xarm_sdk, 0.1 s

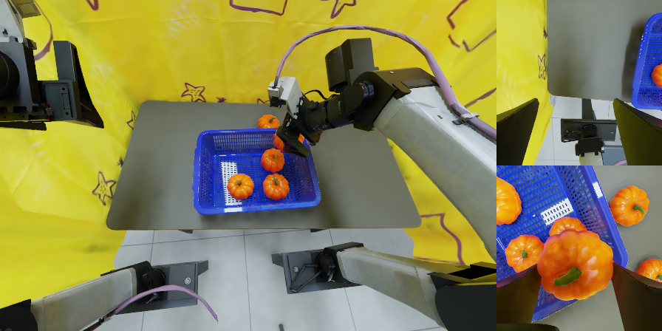R 320 -146 172, 36 49 -80, 89 -45 12, 78. L 276 275 317, 50 2 -86, 1 -100 -1, 87. Camera 59 7 564, 42 -8 -90, -9 -100 5
right.set_servo_cartesian([320.3, -146.5, 171.5, 171.2, -36.4, 68.4])
right.set_gripper_position(764)
left.set_servo_cartesian([276.2, 274.8, 317.1, -179.1, -30.3, 0.2])
left.set_gripper_position(850)

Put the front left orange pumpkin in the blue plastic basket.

right.set_servo_cartesian([318.1, -74.0, 155.1, 179.1, -35.0, 42.2])
right.set_gripper_position(365)
left.set_servo_cartesian([276.4, 274.8, 317.4, -179.1, -30.4, 0.3])
